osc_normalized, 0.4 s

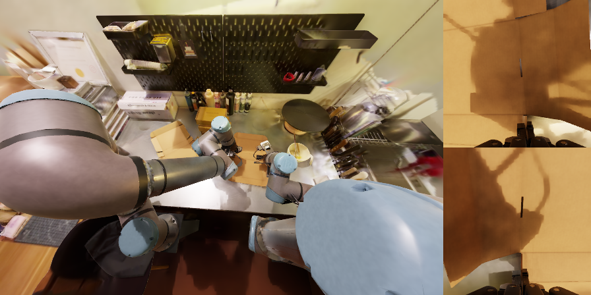R 417 -228 46, 49 -3 -87, 10 99 2, 3. L 437 -39 45, 6 -25 -97, 19 95 -24, 3. Camera 76 1 748, 49 5 -87, 7 -100 -2

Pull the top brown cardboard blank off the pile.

[-0.002, 0.002, -0.002, -0.018, 0.002, -0.005, 1.00, -0.005, -0.035, 0.005, 0.204, -0.022, 0.088, 1.00]
